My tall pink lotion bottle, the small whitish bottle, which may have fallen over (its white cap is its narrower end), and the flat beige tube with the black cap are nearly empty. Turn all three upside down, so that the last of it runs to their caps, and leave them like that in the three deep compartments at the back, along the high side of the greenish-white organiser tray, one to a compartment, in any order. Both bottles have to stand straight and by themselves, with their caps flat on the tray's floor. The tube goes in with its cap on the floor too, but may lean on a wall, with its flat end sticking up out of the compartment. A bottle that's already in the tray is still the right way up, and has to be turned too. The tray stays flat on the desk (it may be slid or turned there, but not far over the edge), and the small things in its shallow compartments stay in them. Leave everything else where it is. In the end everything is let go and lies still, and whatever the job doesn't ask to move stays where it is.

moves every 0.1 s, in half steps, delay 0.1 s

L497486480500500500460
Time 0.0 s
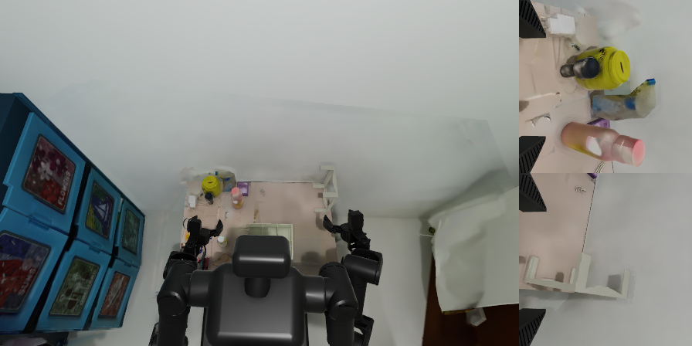C562 R589803363481561577597502523108e578786239 L443838369512559580599502484108e428785232

L497472460500500500460
L502462439498500500460e465448446
L509458430498502500476e454436441
L520468433496504502492
L528480438496504501500
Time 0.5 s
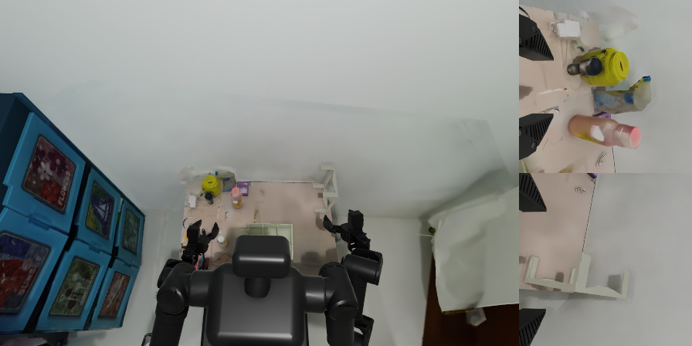C562 R589803363481561577597502523108e578786239 L444830357512560579599502484065e423776223

L532496448496504499500e466452472
L530510454494504501500e458460483
L527524462494506501500
L525528471494504499500
L515534474494504501500
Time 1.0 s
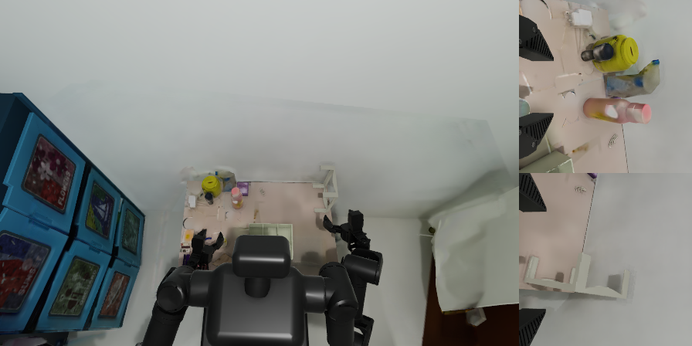C562 R589803363481561577597502523108e578786239 L451831346514563577598501480064e417767217

L513532478494504501500e473492507
L512530480494504501500e469494510
L512526482494506501500
L510522485496504501500
L508520487496504501500
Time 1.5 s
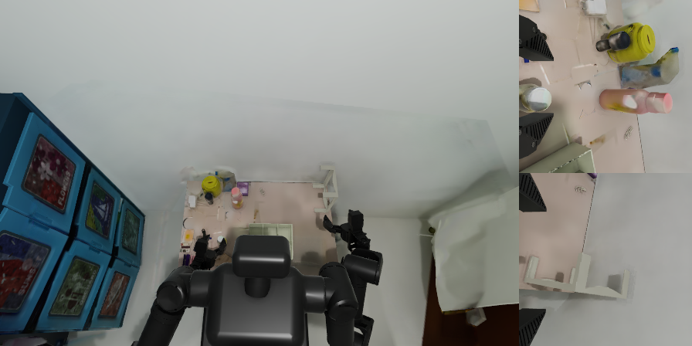C562 R589803363481561577597502523108e578786239 L454838341517566573597501477064e413766218

L507512491
L505510493496502501500
L505512491496504501500
L505508495
L505508495496502501500
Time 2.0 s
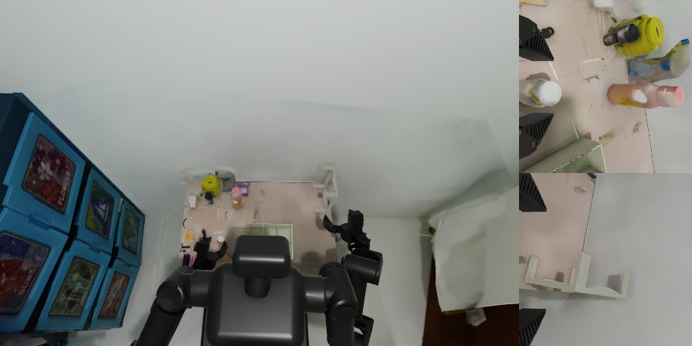C562 R589803363481561577597502523108e578786239 L455841339518568571597501475065e412766219

L505510493496502501500
L505508495496504501500
L505508493496504501500e487502510
L504504498
hold
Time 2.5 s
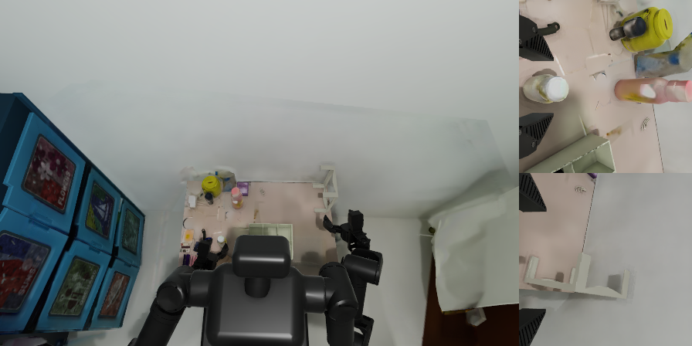C562 R589803363481561577597502523108e578786239 L456843338519571568596500472064e411767220

hold
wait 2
L505510507
L508520515
L506522517
L504518516
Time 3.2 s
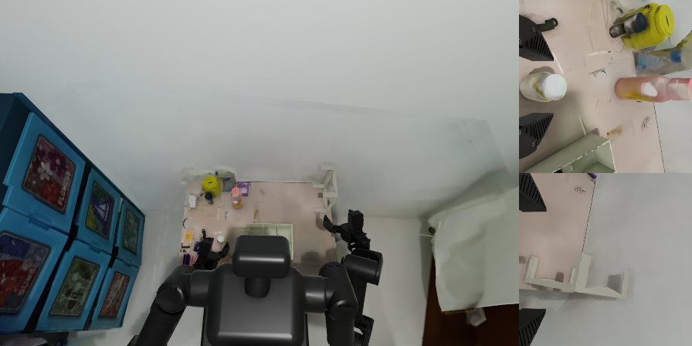C562 R589803363481561577597502523108e578786239 L457845340520571568596500472064e411769222

L503510510
L503510510500500500479
L501510510500500500479
L501512510500500500484
L503512510500500500494
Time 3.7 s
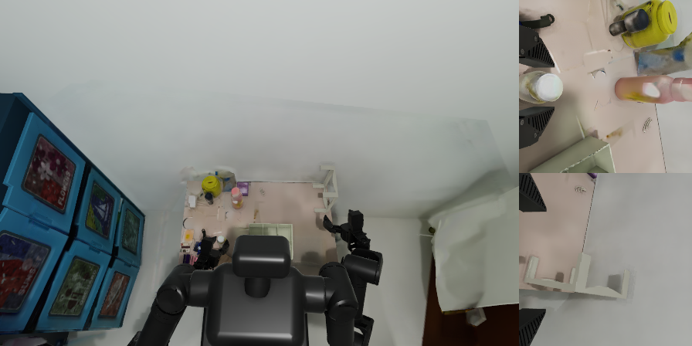C562 R589803363481561577597502523108e578786239 L458848342520571568596500472047e412773224

L503508508
L503506506500500500460
L503506506500500500460
L502504504500500500467
L500504500500500500475
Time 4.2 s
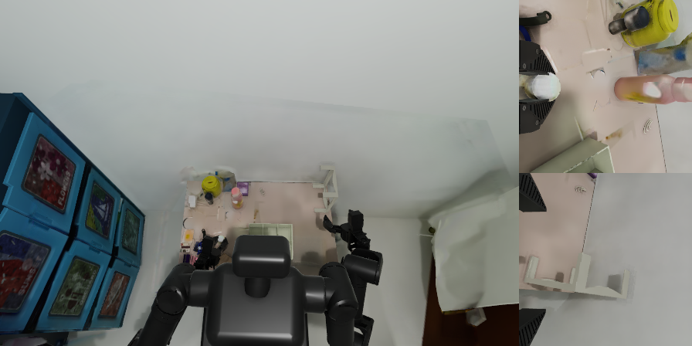C562 R589803363481561577597502523108e578786239 L459850344520571568596500472026e412775226

L500504498500500500475
L500504498498500500475
hold
hold
hold
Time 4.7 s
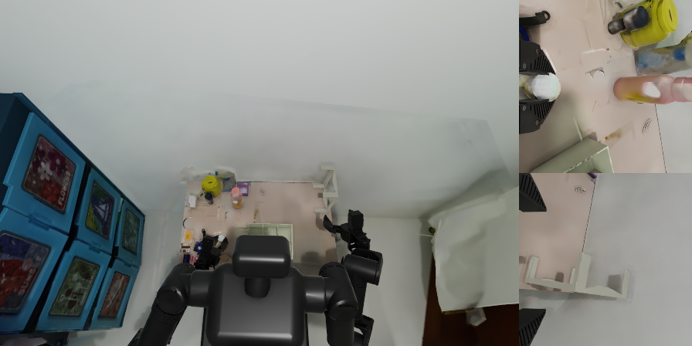C562 R589803363481561577597502523108e578787239 L459850345519571568596501472026e413775226

L499502496
R472498502503500508472 L506476503499500496490
R444496501506500517472 L515448508499500492490
R426496501509500523476 L527428525502500486490
R456498500504500514487e486494482 L519450524505500489490e504506503
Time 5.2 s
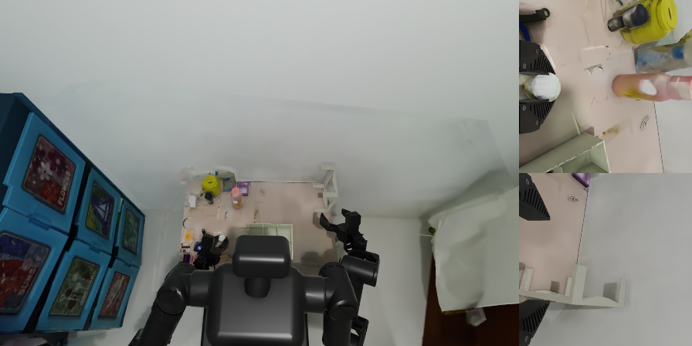C562 R582803363477557579597508523088e574787238 L461845344522572566596496472026e413775226

R484502498e520488485 L504476516e500504502
R504502498e527488489 L499492506e500500500
R474500499503500508500 L514468518503500492490
R473500497503500508500e494492483 L514468516501500492490e507510507
R483504496e508490485 L506476517e502506504
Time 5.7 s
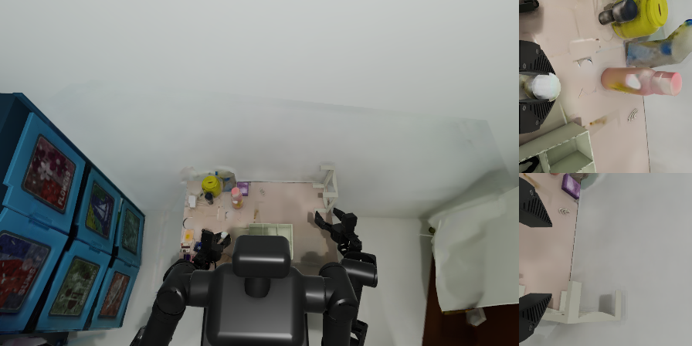C562 R575802364473553580596514523081e572786235 L464840347527570566595490472026e414776227

R471502498503500508500 L514466518503500492490
R470502500503500510500 L517464520503500490490
R479504497499500506500e512490486 L506472519505500495490e507506505
R468500500501500510500e512486480 L519468522503500490490
R473502497503500508500e510486481 L519470520503498490490e511514511
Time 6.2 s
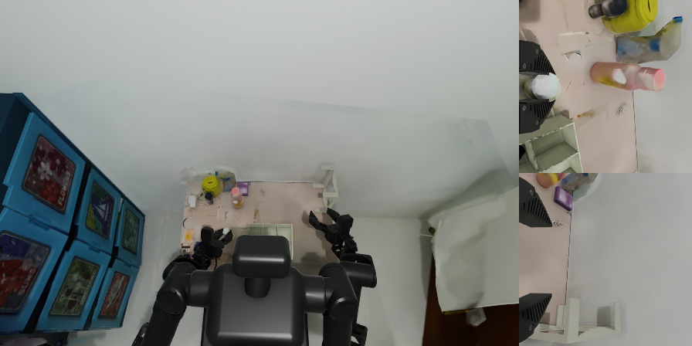C562 R569801364470549582595520523081e572784232 L467835349531569566595484472026e416778229

R485506496e512488484 L506476517506498497490e505506505
R471506496501500510500 L517470520503500490490
R443500499504498518500 L536450532501500480490
R451502498504500516500e501486480 L524454533504498485490
R454502500504500518500e511482476 L526454533504500483490
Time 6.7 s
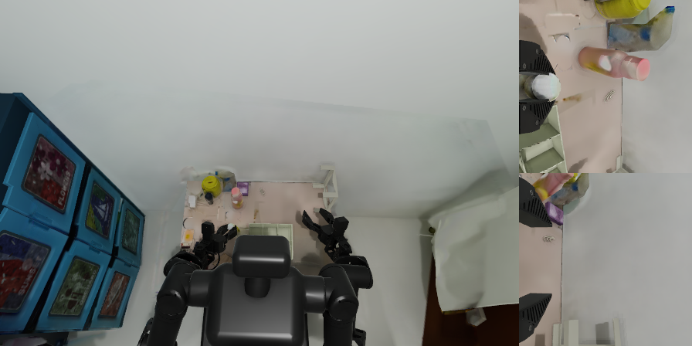C562 R560801364465543584593528524081e571782227 L473828354538565566592474472026e420783232

R469508494501498510500e516484484 L519468522502500488490e516516516
R457506495502498516500 L520458532504498485490
R453502498504500518500 L528458529502498482490
R439502498501498526500e505492489 L533446538503498473490
R433502498500496530500e515492494 L537444540502500468490e509522537
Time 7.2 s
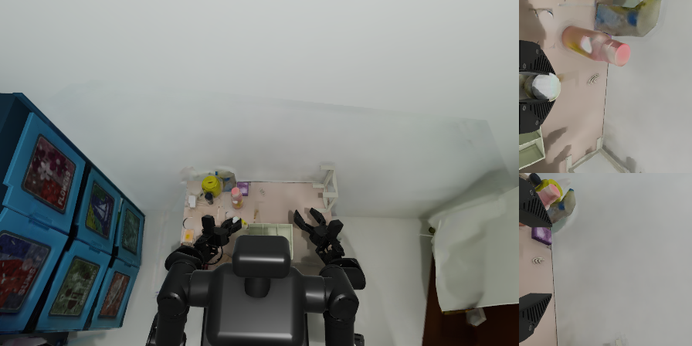C562 R549800364460533585588541526081e571779224 L480820359548558565587459472026e426788237

R455506498500496518500 L520462530503498479490e481510529
R459504497497496523500 L511470527504498481490
R451500498496494531500e519502510 L529462525500500470490
R450498502496492535500e532504514 L528456533499498464490
R454504500494490533500 L524460531501498464490e487506522
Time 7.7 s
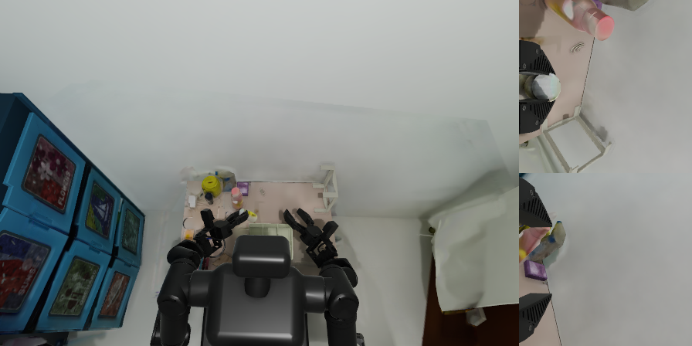C562 R537799364449523583574561528081e573779224 L489810365562544565573438472026e428792243

R460500501494492533500 L519466526501498464490e470500518
R464498503496492533500e525506519 L519478520498500466490
R468498502496492533500e539504519 L518476518499500464490
R469504498494490533500 L515474520501498464490e489502511
R472500500494492533500 L512480517499498464490e477500513
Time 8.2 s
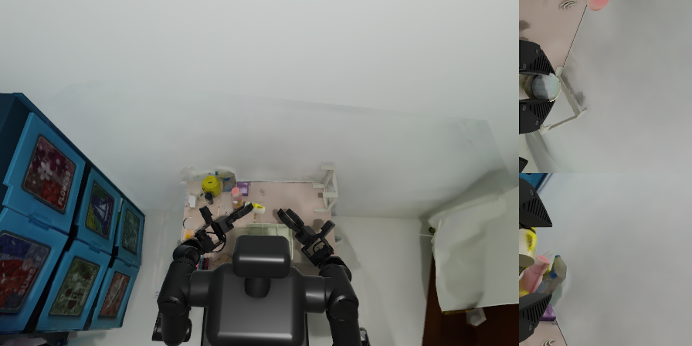C562 R527799364438509578549582530081e579780229 L494802370573521565549417473026e428793247

R478500503494492531500e525506523 L513486510498500468490
R486500504497494521500e537500520 L509490507499500480490
R488504502498494516500 L505488509499500480490e481500512
R486500500497494523500 L505484509501500474490e474498515
R488500500497496521500 L505494507499500480490
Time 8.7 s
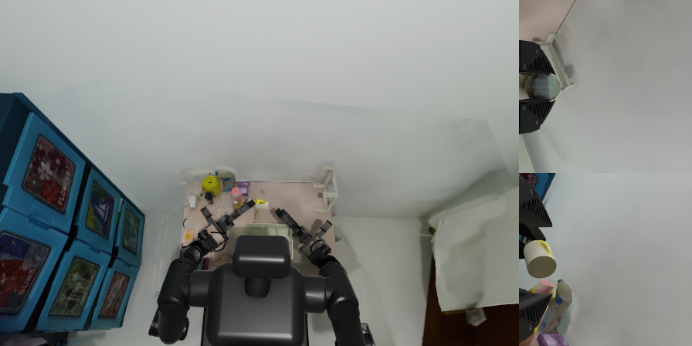C562 R523798364433497574527592529081e583782233 L497798373576503565526407474026e426793249

R488500502497496525500e520504518 L507492505499500478490
R486498502496494529500e523504525 L505486509500498470490
R490506499496494519500 L503492508499498478490e484500514
R492502499498494514500 L503494506500500484490e470498518
R494500501496494517500 L504494503502502484490
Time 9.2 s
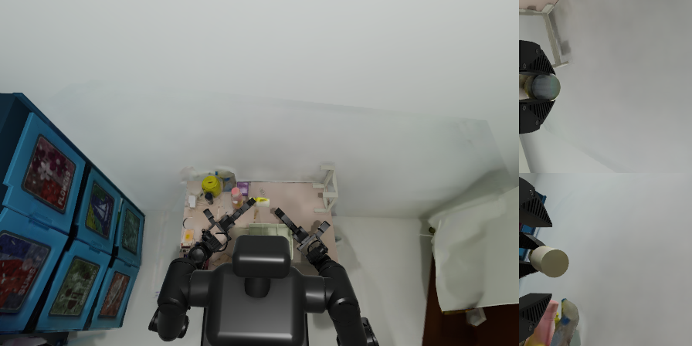C562 R521798364432485571507596527081e585783237 L498797374575488565506403475026e425794251

R496500502497498510500 L504496503500500488490
L499496504
Re508498503 L499494504
Re511498505 L498494502
L498494502
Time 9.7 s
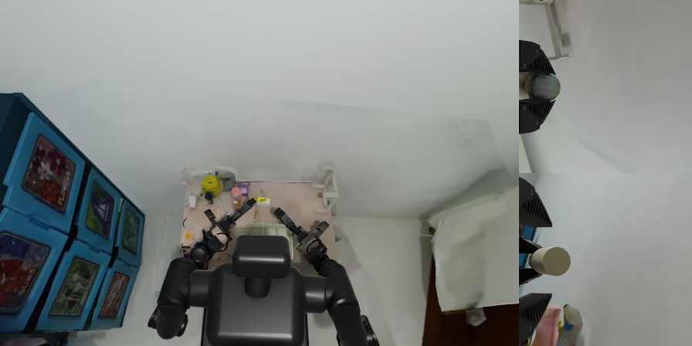C562 R520798364432482571501597526081e585784238 L499797374574483565500403475026e424794253

L498494502
L500494502
L500496502
hold
hold
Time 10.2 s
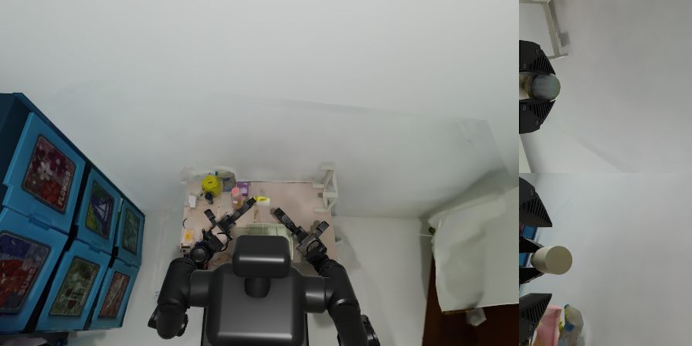C562 R520798364431482571501597526081e586784239 L498796374574483565500403475026e424794253

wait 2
R488500514500498500500
R477500527502496500500
R473496530
R475494525
R478494521
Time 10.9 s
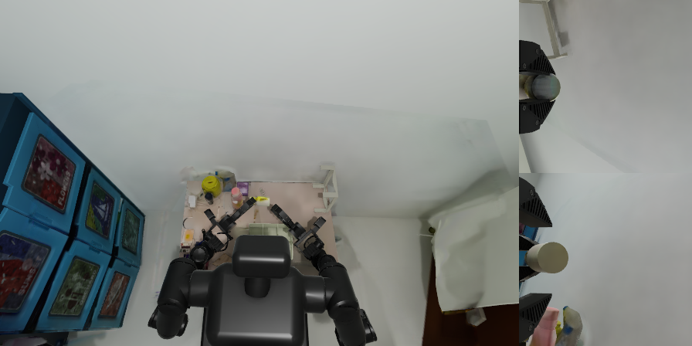C562 R516798369430481569500596526081e585786243 L498796374574483565500403475026e424794253

R486496514e506504515
R487498512500500498480e512500513
R487500508498500498480
R489498507500500500483
R491496509500500500493
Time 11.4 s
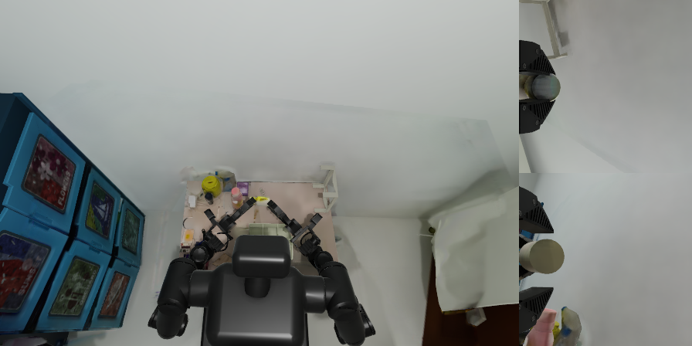C562 R513797372430482569501597526065e585788247 L498796374574483565500403475026e424794253

R491498509
R491498507500500500460
R493500507500500500460e509500511
R495500505500500500460e511498509
R496502501500500498465
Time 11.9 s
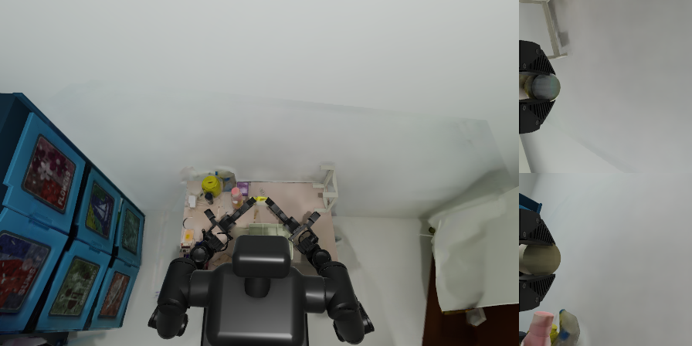C562 R511796374431481569500596526031e584788249 L498796374574483565500403475026e424794253

R498504500498500498474
R500504498498500498474
R500504498500500498474
R500506500
R500504498
R500504498
R500504500 L502498498500500500532
L502498498500500500532
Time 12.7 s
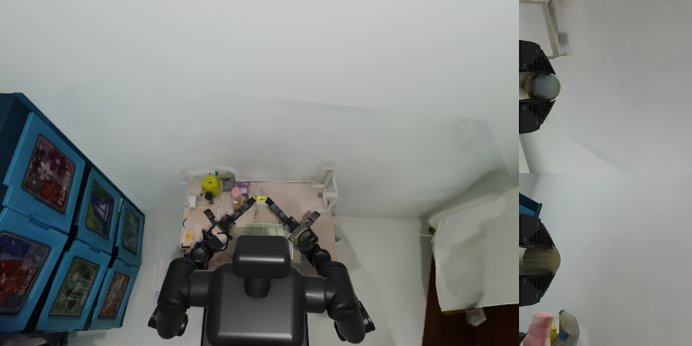C562 R511796374431481569501596526027e585788249 L498796374574483565500403475028e423794253

L475502493501500504528
L442512491501500506512e441478493
R501506494503496492490 L428514505503500522500e422474508
R502516488504494483490 L432518521505502536500
R508524483507492473490 L446510533507504539500
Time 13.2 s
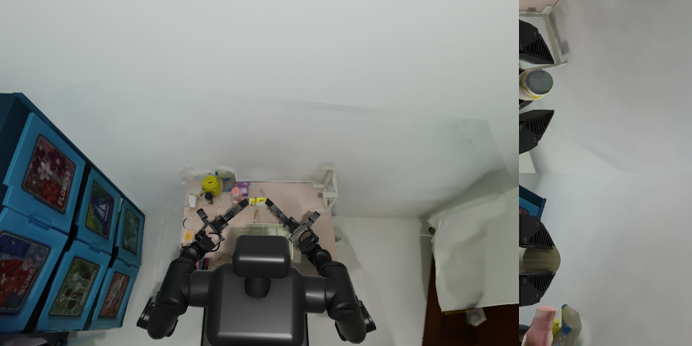C562 R511798373428485568505596527027e587787250 L489797373577489563509404473057e414791254

R509532479510492465490 L457510542507502539500
R511534478511490462490 L467514538509502539524
R511532476510490465490 L470522534509504541524
R511532478509490463490 L474530532507504541519
R509534477509490463490 L475534529507504539507
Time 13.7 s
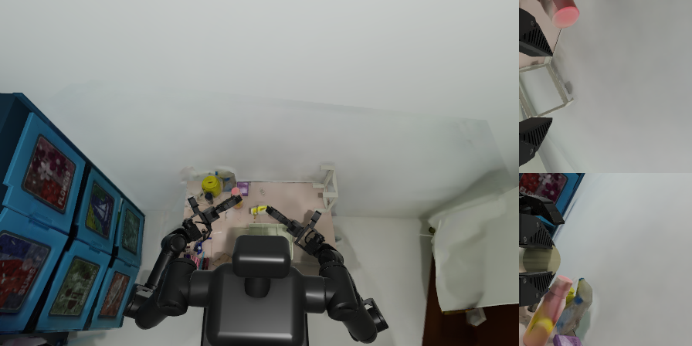C562 R513808368421504561532588536027e596783250 L481803381579514560540415466077e401786263

R511532478512490464490 L479536525507504539500
R509532477510490465490 L481538523507504539500
R507532477509490463490 L482534520509504539500
R505530475510488465490 L484530518509504539500e487492526
R505528477510488465490 L486526516507504537500e489492528
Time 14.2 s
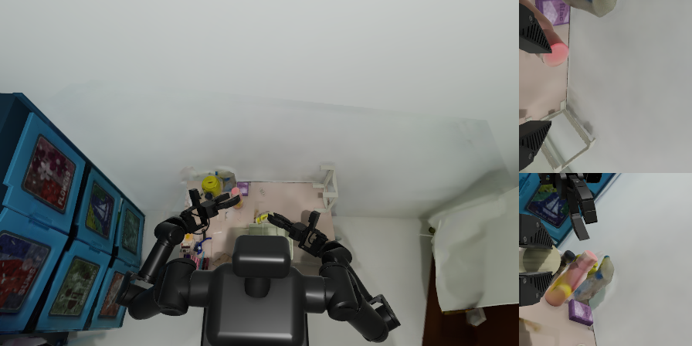C562 R516817362421526556556569547026e604778251 L476813386572538558566437459081e395782272

R505528479509490463490 L488520516507504537500
R504522481510490465490e515488508 L490516515509504539500
R502520484510488465490 L492514513509504539500
R502516488510490465490 L491512511509504539500
R501508492510490466490 L493510511507504537500
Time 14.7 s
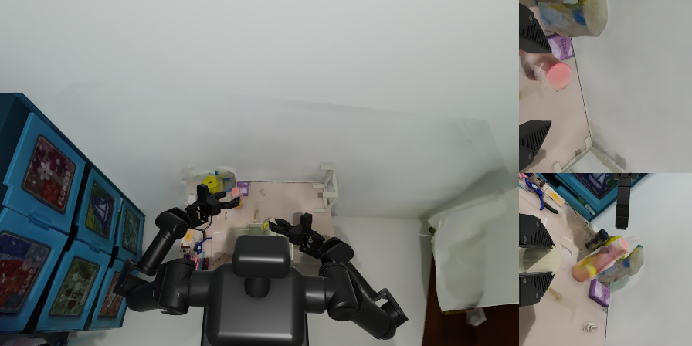C562 R518826357429548551570543557026e610774253 L474819389557558558582466453081e392780279

R498500496508492481490 L497504508505504522500
R498500498508492481490 L497500508507504521500
R501506496509492475490 L491508507505502528500
R498498498507492479490 L497500508505502524500
R498500498507492477490 L497500508504502520500
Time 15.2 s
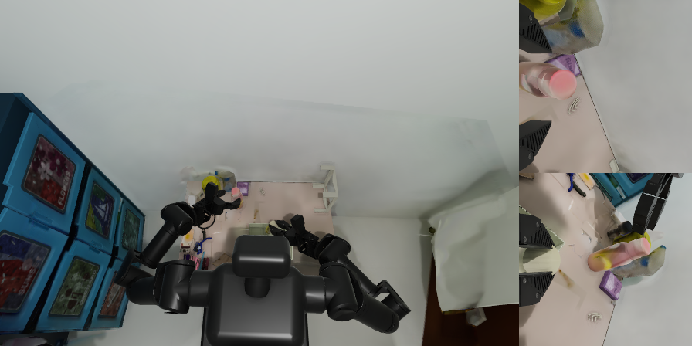C562 R519829355438561550574522564026e612773259 L472822390543568559586489449081e392779286

R500502500510492468490 L497500508506502519500
R496496501507494479490 L499500506503502512500
R492492501506494487490 L501498504
R498498502508494483490 L499498504
R494496503505496489490
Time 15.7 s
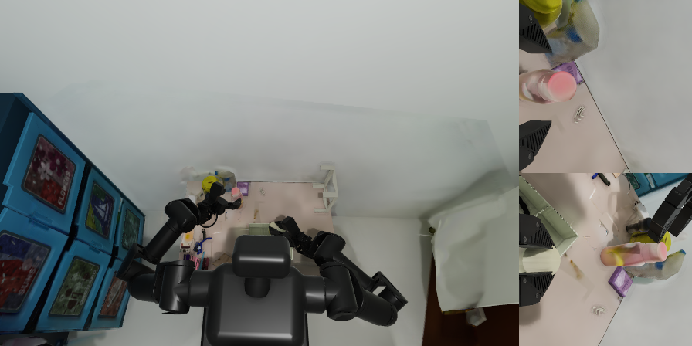C562 R520831354449570550573503569026e612774264 L472822391537571560585500447081e393778290

R493492505e490510501
R497492504 L498498502
R498494502 L498498502
R498496502 L497498504
R498496502 L498500502
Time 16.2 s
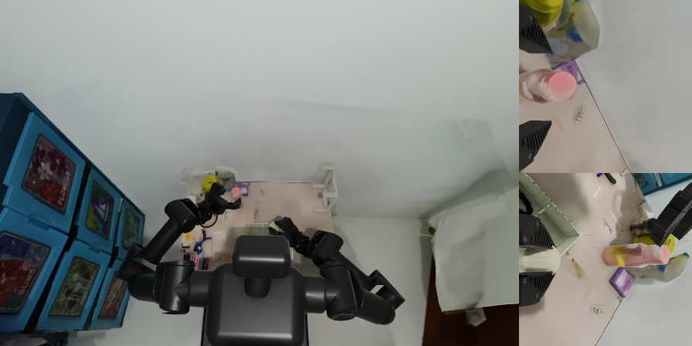C562 R519830354451571550572500569026e611775265 L472822391537571560585500448081e393778290

R498496502
hold
hold
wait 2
R494520501
R488538503500500498490
